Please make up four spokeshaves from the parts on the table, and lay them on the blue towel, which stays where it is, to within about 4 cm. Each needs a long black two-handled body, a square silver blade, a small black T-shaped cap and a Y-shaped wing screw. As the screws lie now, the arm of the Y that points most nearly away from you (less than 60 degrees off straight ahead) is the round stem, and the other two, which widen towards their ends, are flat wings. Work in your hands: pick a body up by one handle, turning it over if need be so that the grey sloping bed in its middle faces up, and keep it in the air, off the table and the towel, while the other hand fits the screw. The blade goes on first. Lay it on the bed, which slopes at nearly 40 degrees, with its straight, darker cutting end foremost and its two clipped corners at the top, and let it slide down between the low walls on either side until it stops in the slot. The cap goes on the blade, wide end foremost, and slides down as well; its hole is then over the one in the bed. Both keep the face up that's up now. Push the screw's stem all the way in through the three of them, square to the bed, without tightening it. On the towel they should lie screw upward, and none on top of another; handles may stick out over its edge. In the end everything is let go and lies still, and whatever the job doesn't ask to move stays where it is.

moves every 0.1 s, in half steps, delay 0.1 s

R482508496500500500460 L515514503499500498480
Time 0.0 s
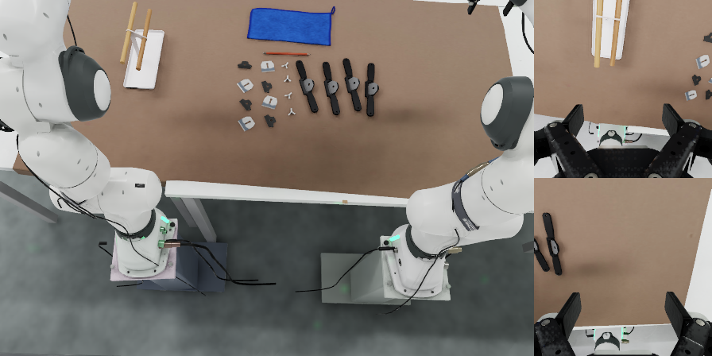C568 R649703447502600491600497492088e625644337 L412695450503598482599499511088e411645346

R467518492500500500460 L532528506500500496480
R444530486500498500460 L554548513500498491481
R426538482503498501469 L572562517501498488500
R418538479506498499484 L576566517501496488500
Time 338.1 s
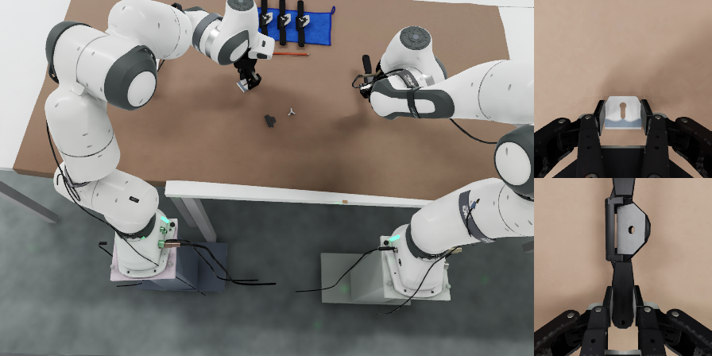C568 R590766425499598518599498516024e625642319 L489782448500600501558500419044e429654366

R501438493509448500490 L500500491
R499440489509448500490 L500500491
R500442487507448501490 L500498491
R500444482507448501490 L500500491
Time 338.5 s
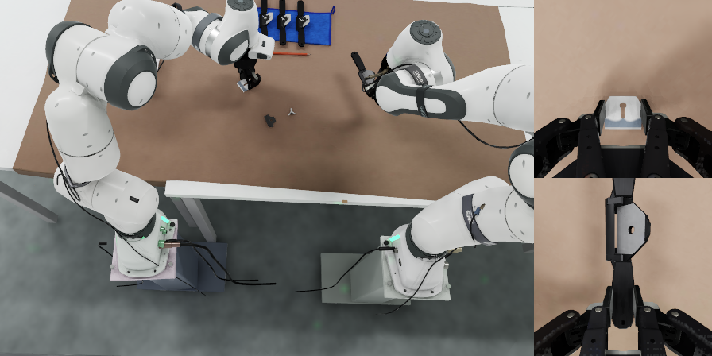C568 R590760424496598519592496539024e629642314 L489782448500600501558500419044e429654366

R501446479508446503490 L500500491
R502448477510446502490 L500500491
R502450472510448502490 L500498491
R500450469510448502490 L500500491
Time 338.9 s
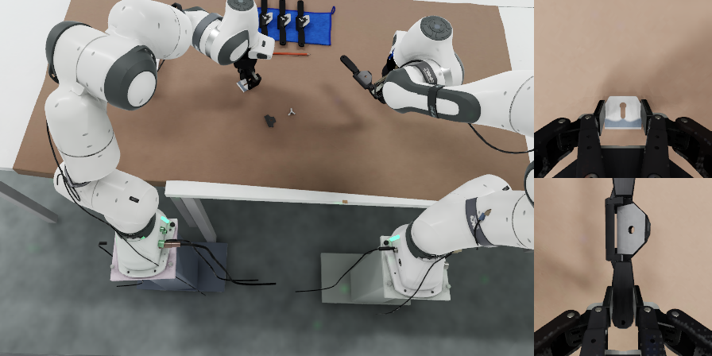C568 R590755421491598518575495566024e636643308 L489782448500600501558500419044e429654366

R501454466510452502490 L500500491
R502458468510456502490 L500500491
R502464472510464502490 L500500491
R504470482508476503490 L500500491
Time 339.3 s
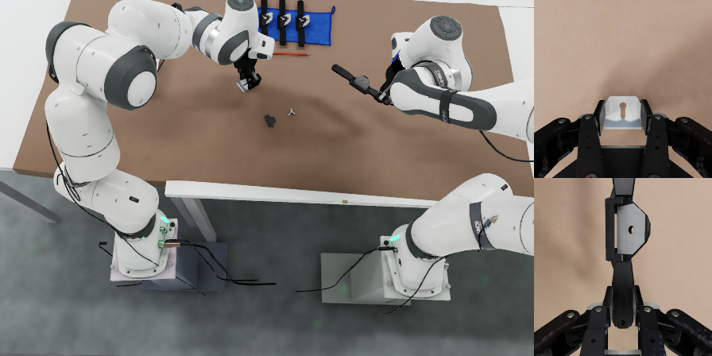C568 R589751416487598516558494582024e641645303 L489782448500600501558500419044e429654366

R504472487508482503490 L500498491
R506474490508482503490 L500500491
R505472488510482502490 L500500491
R507472487510482502490 L500498491
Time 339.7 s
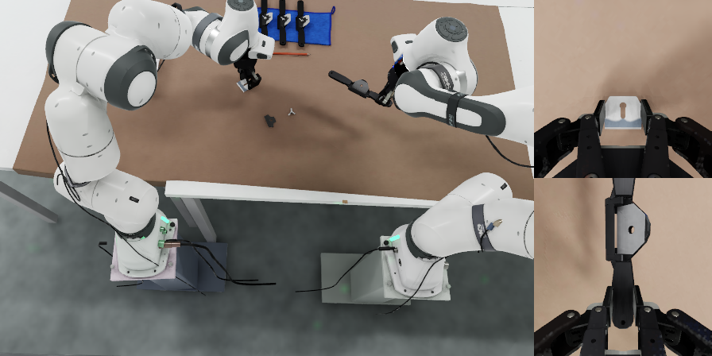C568 R589750413485598515550494586024e644647301 L489782448500600501558500419044e429654366

R507472487509484500490 L500498491
R508474494509488500490 L500500491
R508476498509494500490 L500500491
R509480504509498500490 L500500491
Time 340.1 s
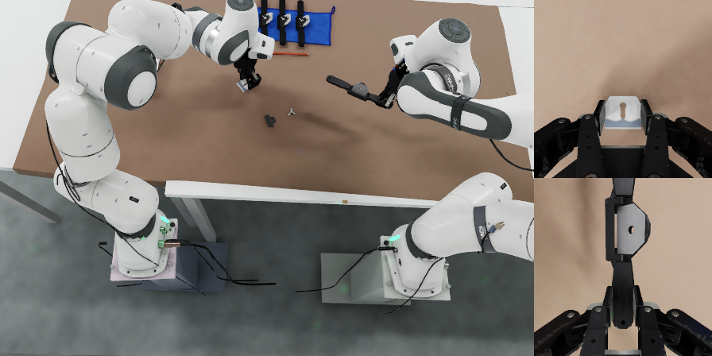C568 R589749411484598514544494590024e646648299 L489782448500600501558500419044e429654366

R510482506509498500490 L500500491
R510482506509498500490 L500500491
R510482506509498500490 L500500491
R510482506507500501490 L500498491
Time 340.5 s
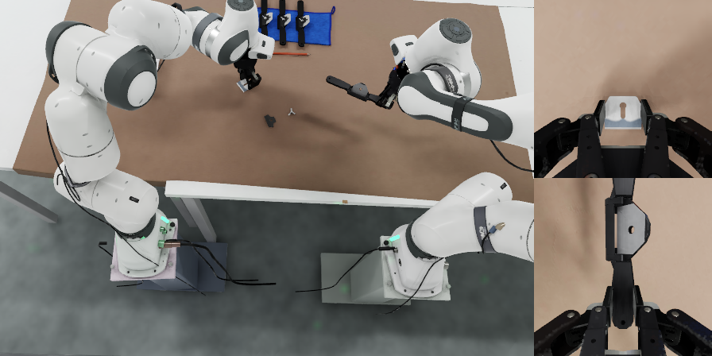C568 R589748411484598515543494590024e647648298 L489782448500600501558500419044e429654366

R507488505 L500500491
R504494503 L500500491
L500500491
L500498491
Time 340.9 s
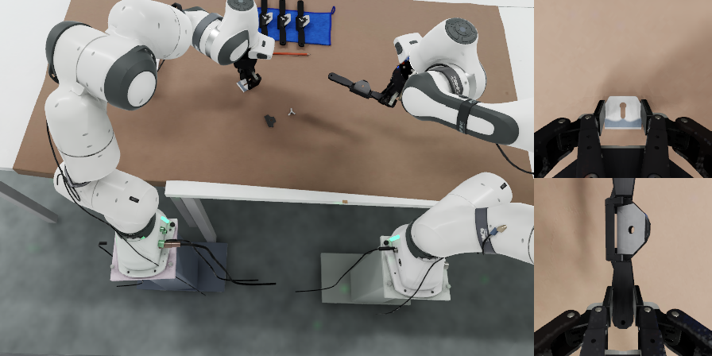C568 R590746411483597517542491590024e649649296 L489782448500600501558500419044e429654366

L500500491
R500502504 L500500491
R500502504 L500500491
R500502504 L500500491
R500502504 L500500491
R500502504 L500500491
R500502504 L500500491
R500502504 L500500491
R500502504 L500500491
L500500491
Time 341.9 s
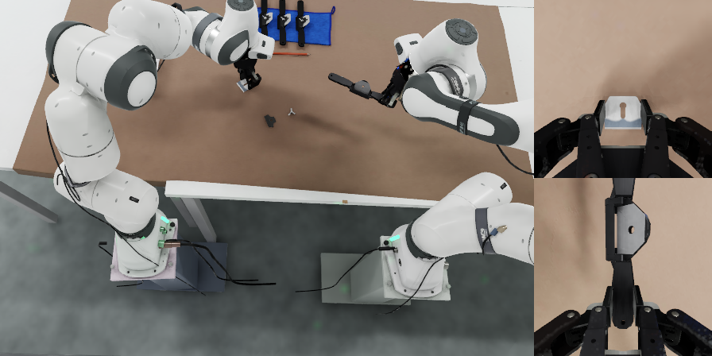C568 R590746411483597517543491590024e649649296 L489782448500600501558500419044e429654366

L500500491
L500500491
L500500491
L500500491
L500500491
L500478491
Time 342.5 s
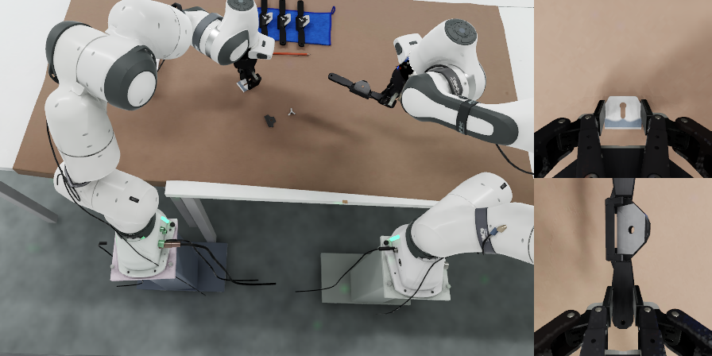C568 R590747412483597517543491590024e648649296 L489782448500600501558500419044e429654366

L500456491
L501414493503496496490
L500374491508492494490
L505340484512488489490
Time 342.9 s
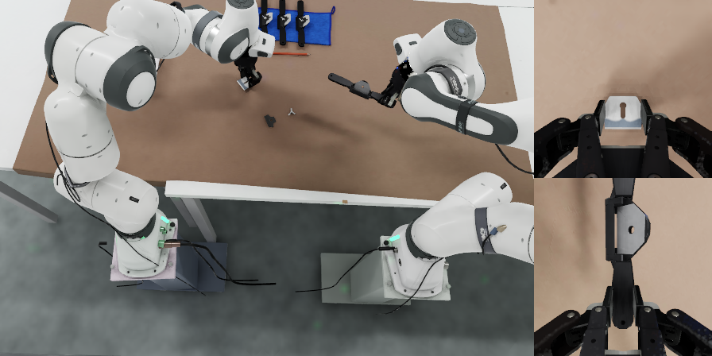C568 R590747412484597517543491590024e648649296 L490779449501600503559502419044e428653364

L510322472514484484490
L533328454517482480490
L550344441519480479490
L579372426518480477490
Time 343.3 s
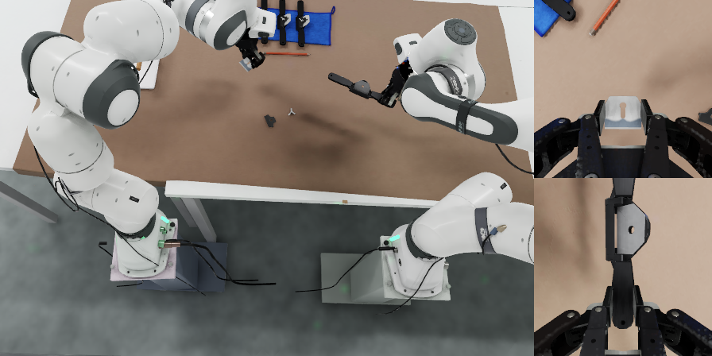C568 R590747412484597517543491590024e648649296 L494755451507599514565506424044e424647352

L600394420519480477490
L603420425518482477490
L592440433516484478490
L577450445516486483490
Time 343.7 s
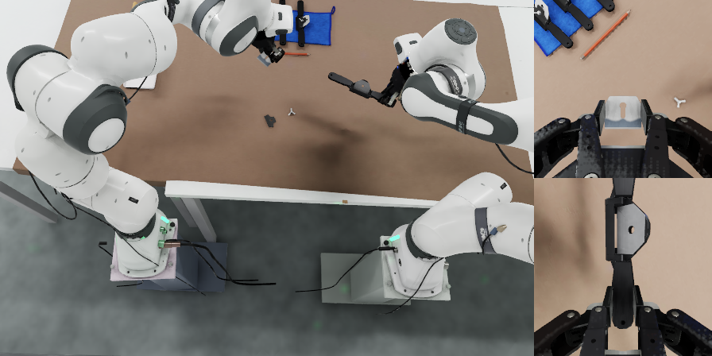C568 R590746412483597517543491590024e648649296 L509740442516595525573506431044e423645341

L548464462512490489490
L548466462513490491490
L554464461515488490490
L568460456516488487490
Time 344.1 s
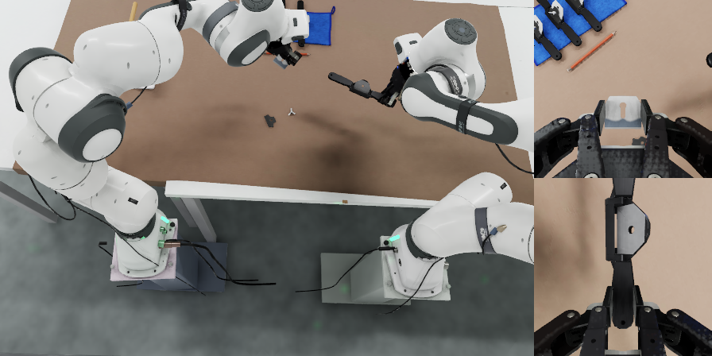C568 R590746412483597517543491590024e648649296 L520735438520592533577506437044e423645338

L552466460512490489490
L556470460512490489490
L561472465515490490490
L574472460516488487490
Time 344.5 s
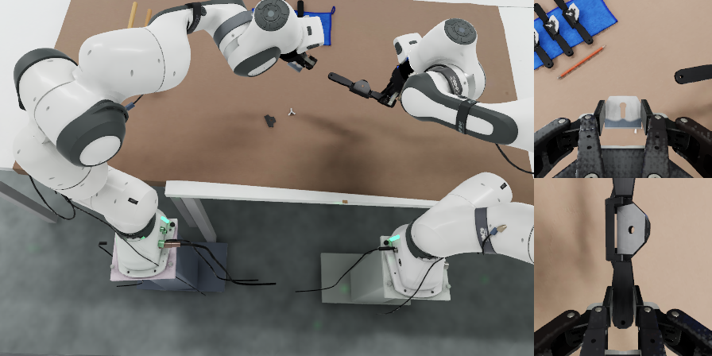C568 R590746412484597517543491590024e648649296 L531732432524588542581506442044e424645337

L560478467511492490490
L568486470509492491490
L576490477511490490490
L592494473512490487490
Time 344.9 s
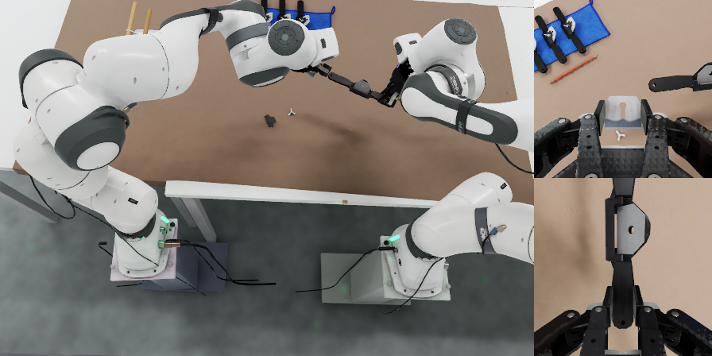C568 R590747412484597517543491590024e648649296 L539729427525583549584506446044e426645337

L577496479506492490490
L580500481506492490490
L582502485507492492490
L592504482510490493490
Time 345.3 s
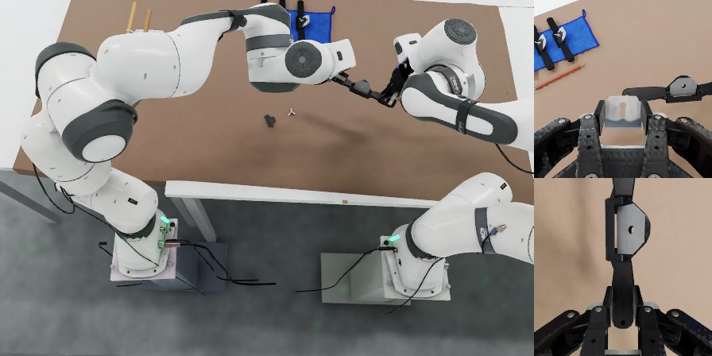C568 R590747412484597517543491590024e648649296 L550730423529579555586504450044e429646341

L575504484506490495490
L579510491504492495490
L576514499504492498490
L573516503504492498490
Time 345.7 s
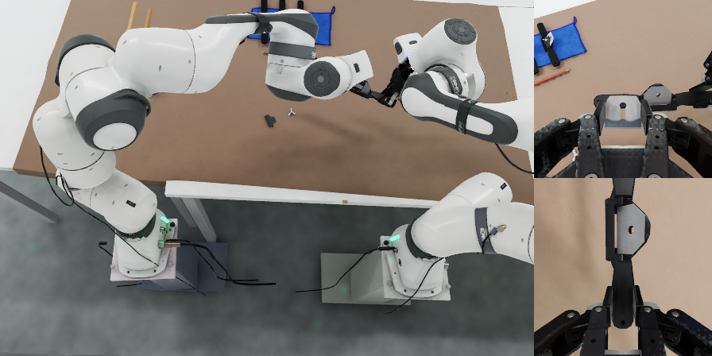C568 R590746412484597517543491590024e648649296 L561732419530575559588502452044e434649348

L567516504504492500490
L557516507503494501490
L547512512
L537508515
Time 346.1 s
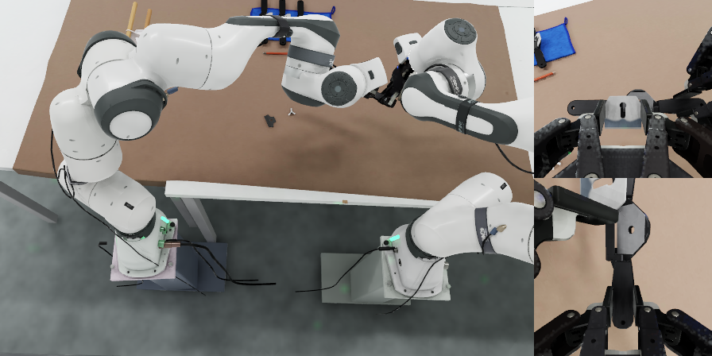C568 R590746412484597517543491590024e648649296 L570735418530574560589501454044e440653355

L530504514
L524502512504496503490
L516498510504496503490
L516498510504494503490
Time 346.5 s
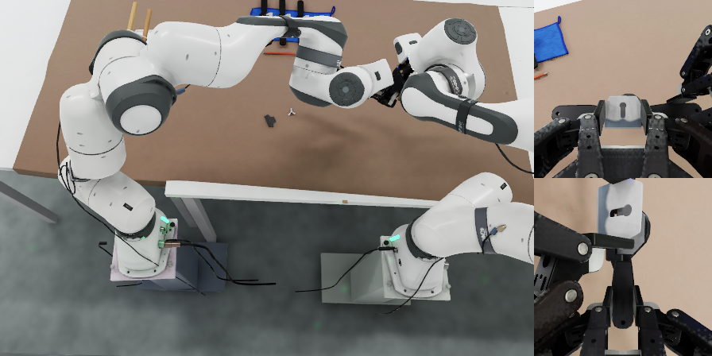C568 R590746412484597517543491590024e648649296 L575738419531574559589500453044e444656358

L516498510504494503490
L519500511504494503490
L516500510504496503490
L512498510
